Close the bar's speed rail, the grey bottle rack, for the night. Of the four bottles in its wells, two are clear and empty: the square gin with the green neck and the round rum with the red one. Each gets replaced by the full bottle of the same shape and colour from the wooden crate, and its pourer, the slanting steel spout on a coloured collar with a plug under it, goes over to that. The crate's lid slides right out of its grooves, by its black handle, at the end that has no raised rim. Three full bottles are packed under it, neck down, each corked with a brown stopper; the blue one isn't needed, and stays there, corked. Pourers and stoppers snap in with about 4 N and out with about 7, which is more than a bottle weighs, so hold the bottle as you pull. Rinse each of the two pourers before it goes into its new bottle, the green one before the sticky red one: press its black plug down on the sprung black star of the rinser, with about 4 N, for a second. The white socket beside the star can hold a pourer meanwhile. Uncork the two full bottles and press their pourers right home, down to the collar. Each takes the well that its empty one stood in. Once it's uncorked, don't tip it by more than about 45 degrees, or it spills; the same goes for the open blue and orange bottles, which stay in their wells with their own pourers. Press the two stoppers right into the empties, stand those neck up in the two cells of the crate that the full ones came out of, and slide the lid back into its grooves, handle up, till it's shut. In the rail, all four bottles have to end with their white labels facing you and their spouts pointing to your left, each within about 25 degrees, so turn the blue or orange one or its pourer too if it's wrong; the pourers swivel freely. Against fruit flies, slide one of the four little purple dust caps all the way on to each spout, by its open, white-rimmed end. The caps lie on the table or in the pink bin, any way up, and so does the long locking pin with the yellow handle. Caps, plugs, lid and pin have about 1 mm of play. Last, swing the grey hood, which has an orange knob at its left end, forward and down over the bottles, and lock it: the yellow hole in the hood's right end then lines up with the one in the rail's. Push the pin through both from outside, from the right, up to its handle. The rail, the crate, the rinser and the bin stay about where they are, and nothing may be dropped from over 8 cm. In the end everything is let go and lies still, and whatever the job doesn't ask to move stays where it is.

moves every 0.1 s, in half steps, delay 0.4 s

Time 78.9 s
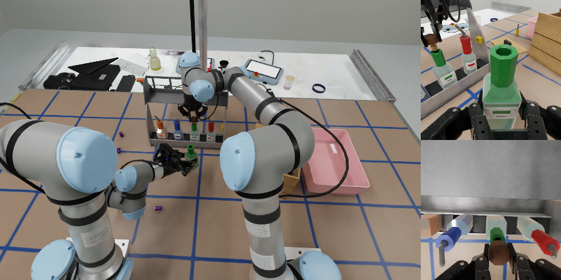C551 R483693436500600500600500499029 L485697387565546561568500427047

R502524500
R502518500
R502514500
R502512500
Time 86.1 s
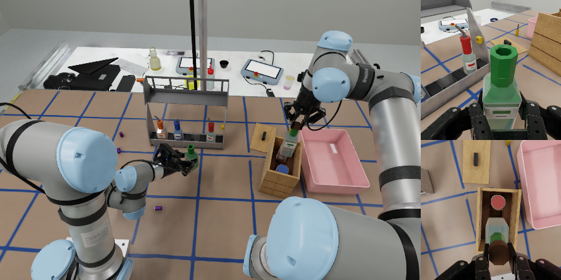C551 R581649387500600500597500475029 L485697387565546561568500427047

hold
hold
hold
hold
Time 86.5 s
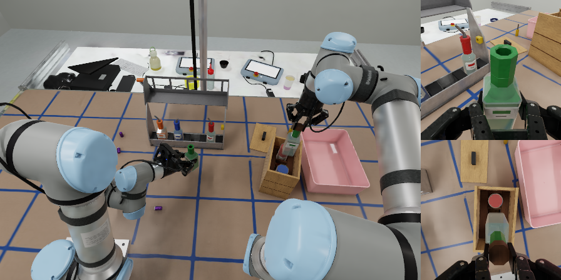C551 R582649386500600500597500475029 L485697387565546561568500427047

hold
hold
hold
hold
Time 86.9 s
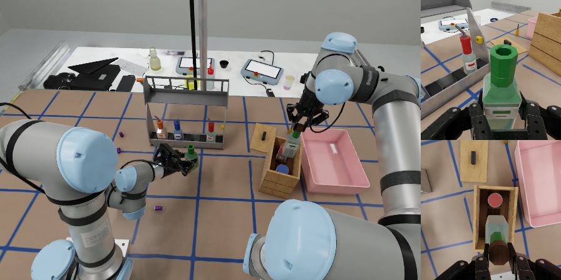C551 R582649385500600500597500475029 L485697387565546561568500427047

L499500506498498500490
L498506523498492502490
L495514550494482503490
L494520578493472505490
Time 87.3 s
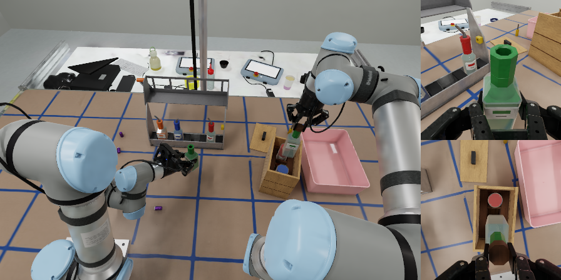C551 R582649385500600500597500475029 L485697387565546561568500427047

L491526607491460506490
L491528628491450506490
L490526642491440506490
L493520648495434505490
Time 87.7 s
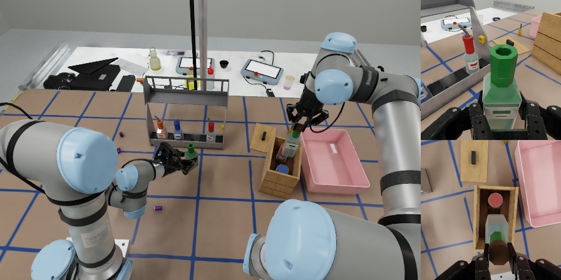C551 R582649385500600500597500475029 L485698388564546562569500428047

L494512645496432503490
L499502636502430502490
L502492622504432499490
L505484603508436499490
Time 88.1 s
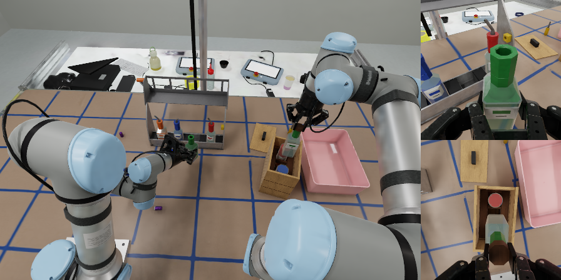C551 R582649386500600500597500475029 L484701404548551571583500444047

L507480584510444498490
L510480563510454498490
L508484543508466499490
L507488527506478499490
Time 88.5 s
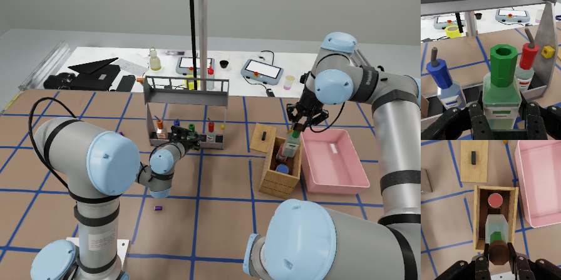C551 R582649386500600500597500475029 L483702421526552582595501470047

L505494515504488499490
L501498508502494500490
hold
hold
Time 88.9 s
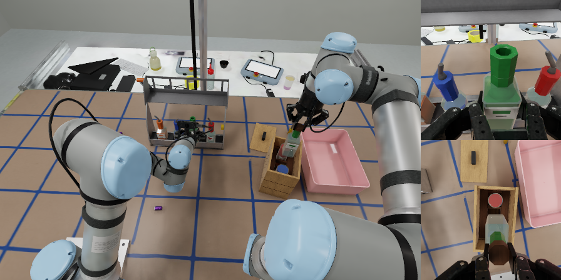C551 R582649386500600500597500475029 L484700429509548587599501490047

hold
hold
R500512498500504500490 L501508508
R498524498500506500490 L501514518
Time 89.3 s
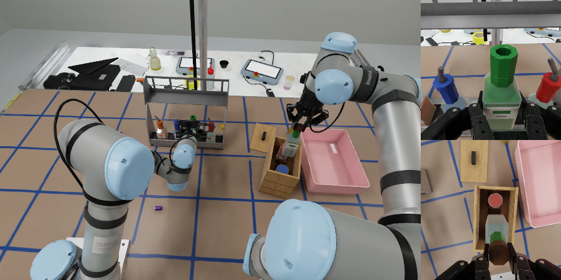C551 R582649386500600500597500475029 L485699431506547588600500493047

R498524498500506500490 L501514516
R496532499500506500490 L500518522
R496536499 L499520527
R496530501 L500518522
R496534501500504500490 L498522525
R498538500 L498524525
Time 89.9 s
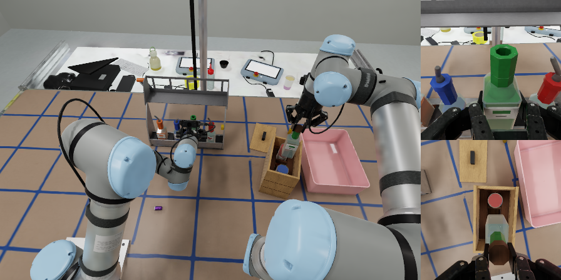C551 R582651386500600500596500473029 L485700432505547588600500494047

R498530498 L499520518
R498534498 L499526514
R498538498 L499532508
R498532500 L499526504
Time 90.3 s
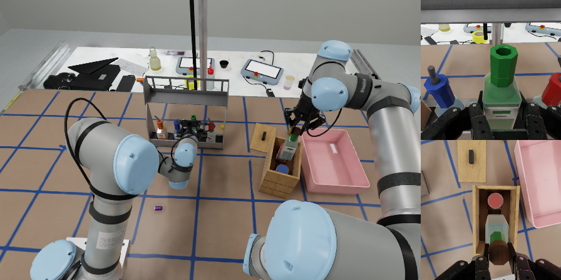C551 R582655386500600500596500472029 L485703434505547588600500494047

R498536500 L500530502
R500538500 L500534502
R500532500 L500528500
R500536500 L500532500
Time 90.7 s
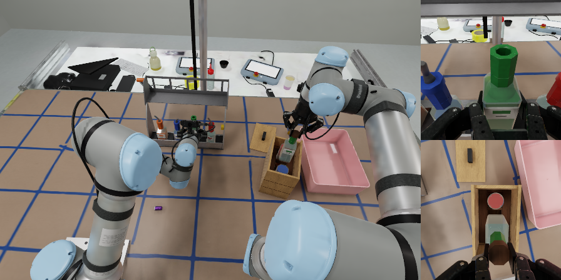C551 R582659386500600500596500471029 L485706437505547588600500494047

R500540500 L500534500
R500532500 L498528500
R500536500 L498530500
R500540498 L498534500
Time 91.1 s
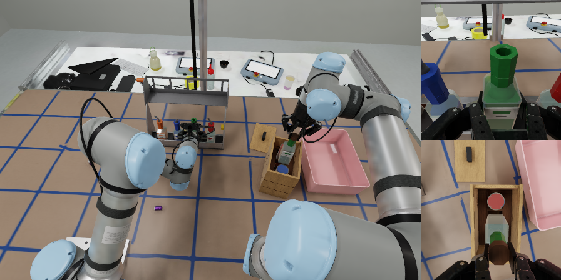C551 R582663386500600500596500471029 L485710437505547588600500494047

R500532498 L500526500
R500536498 L500522502
R500540500 L500516502
R500532500 L500510500
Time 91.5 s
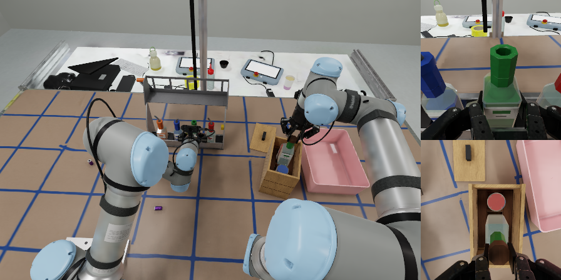C551 R582667386500600500596500471029 L485714437505547588600500494047

R500536500 L500508500
R500540500 L500506500
R500532500 L500504500
R500538500
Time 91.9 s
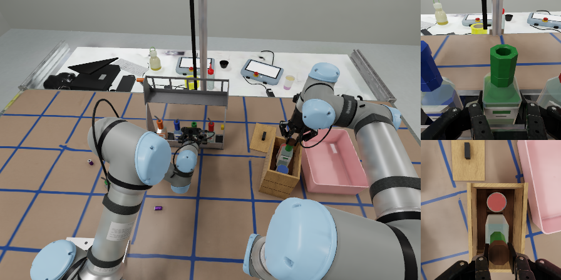C551 R582671386500600500596500471029 L485717437505547588600500494047

R500540500 L500502500
R500532500
R500536500
R500540500
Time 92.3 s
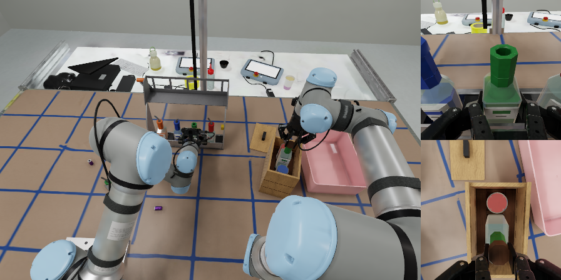C551 R582675386500600500596500471029 L485718437505547588600500494047

R500532498
R500536498
R502540498
R502532500
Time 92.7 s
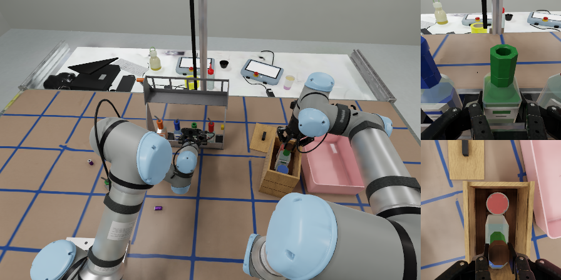C551 R582679386500600500596500471029 L485718437505547588600500494047

R502538500
R502540500
R500534500
R500536500500500502490
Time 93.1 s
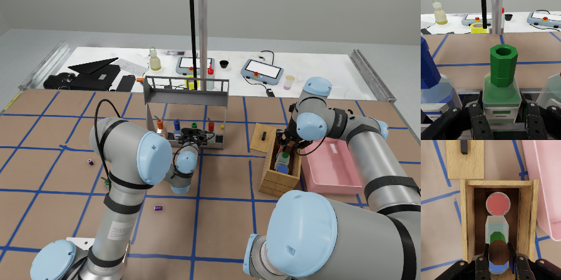C551 R582683386500600500596500471029 L485718437505547588600500494047

R500540498
R500532498
R500536498
R500540500
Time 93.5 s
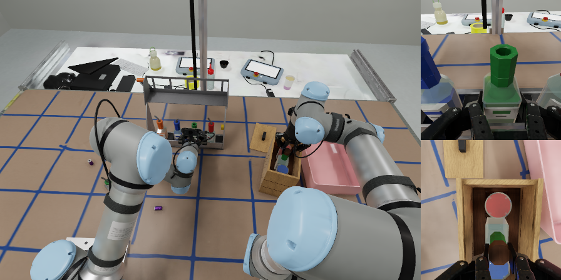C551 R582687386500600500596500471029 L485718437505547588600500494047

R500532500
R500536500
R502538500
R502536500
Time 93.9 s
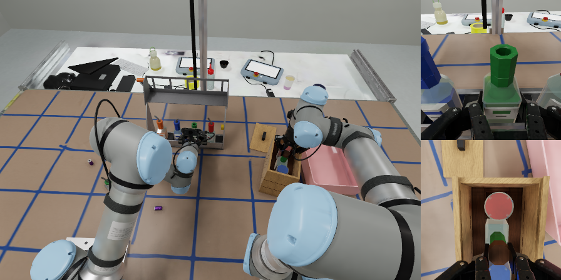C551 R582691386499600501596501471029 L485718437505547588600500494047

R500530498
R500522498
R500516498
R500512498
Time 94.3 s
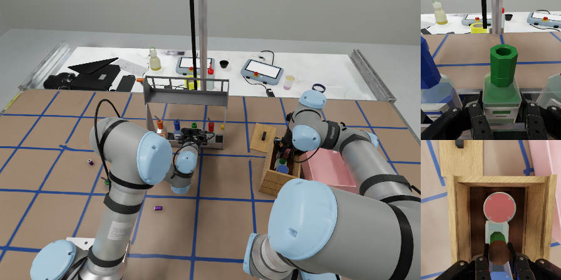C551 R582695386499600501596501471029 L485718437505547588600500494047

R500510500
R500506500498500502514
R500504500498500502513
R500504500498500502513
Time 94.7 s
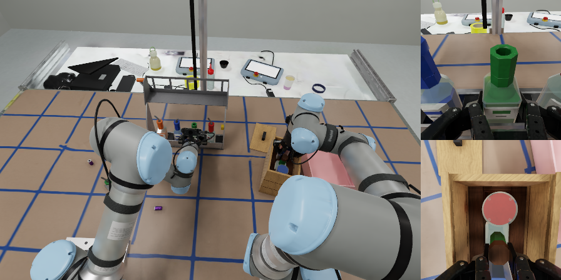C551 R582698386499600501596501471029 L485718437505547588600500494047

R500502498498500502513
R500502500500500500512
R500500500
R500490500
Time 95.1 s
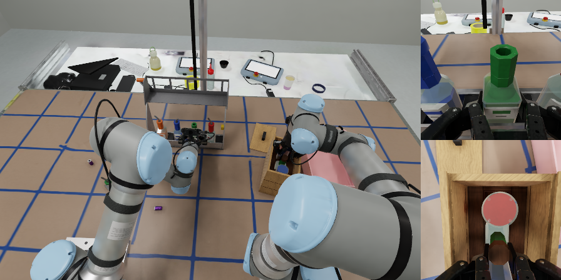C551 R582699386499600500596501471030 L485718437505547588600500494047

R500480500
R500480500
R498474500
R498472500
R498472500
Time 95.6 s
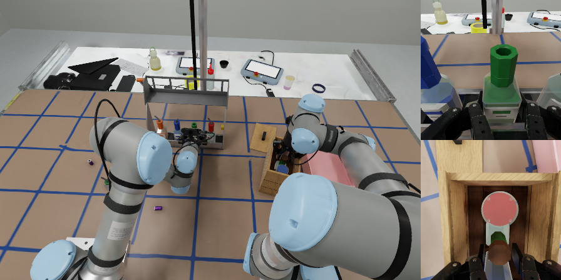C551 R582699386498600500596502471042 L485718437505547588600500494047

R500472500
R500472500
R500474500
R500476500
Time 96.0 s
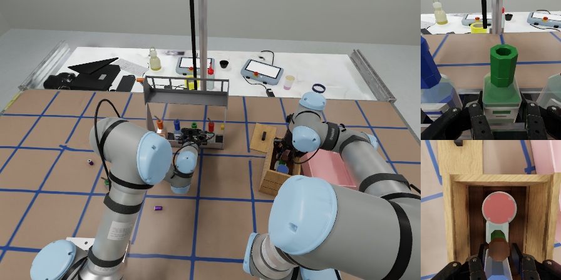C551 R582696386498600500596502471042 L485718437505547588600500494047

R500478500
R500480500
R500482500
R500482500
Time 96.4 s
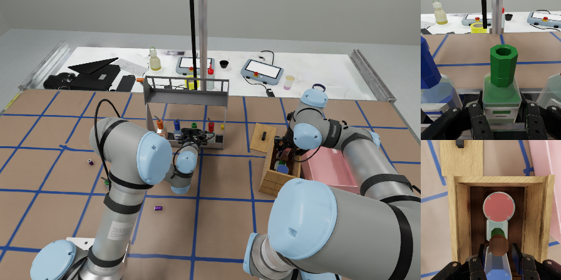C551 R582694386498600500596502471042 L485718437505547588600500494047

R500484500
R500484500
R500486498
R500488498
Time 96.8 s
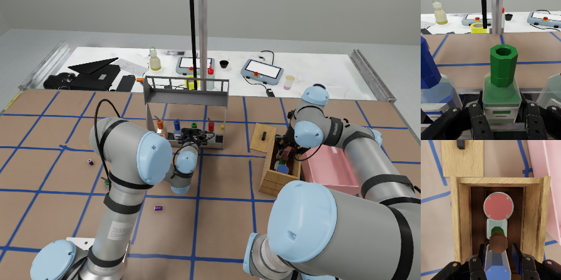C551 R582691386498600500596502471042 L485718437505547588600500494047

R500488500
R500488500
R500488500
R500488500
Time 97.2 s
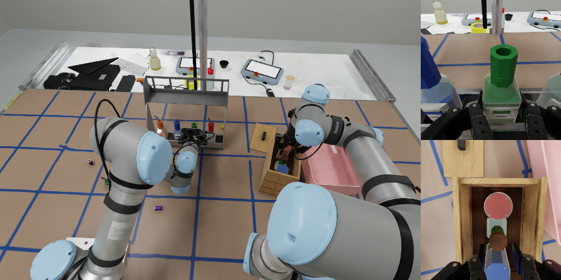C551 R582690386498600500596502471042 L485718437505547588600500494047

R500490500
R500490500
R500490500
R500488500
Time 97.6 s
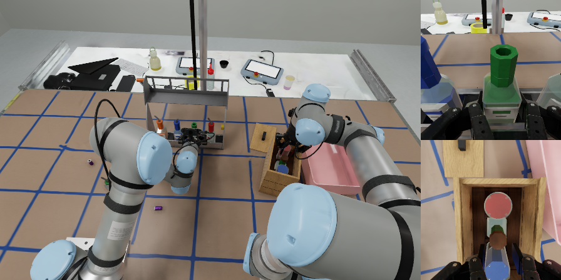C551 R582689386498600500596502471042 L485718437505547588600500494047

R500488500
R500490500
R500492500
R500496500
